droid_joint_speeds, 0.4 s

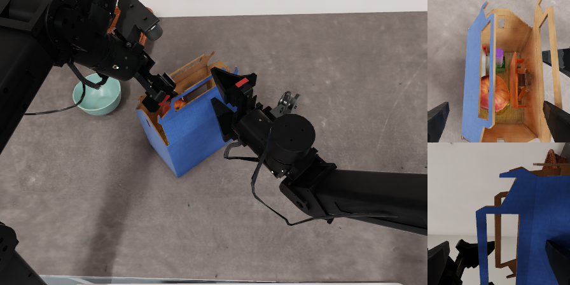R joints 43 99 47 57 5 89, 384 24 237, 79 61 7, 5 4 -100, 87. L joints -19 103 110 -68 16 30, 394 126 254, 34 -41 -85, -78 -62 -2, 88. Camera -1 1 710, 50 5 -87, 0 -100 -5

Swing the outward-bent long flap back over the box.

[0.01, -0.06, -0.17, 0.10, 0.01, 0.00, 0.00, -0.01, 0.20, 0.61, -0.41, 0.00, 0.00, 0.00]
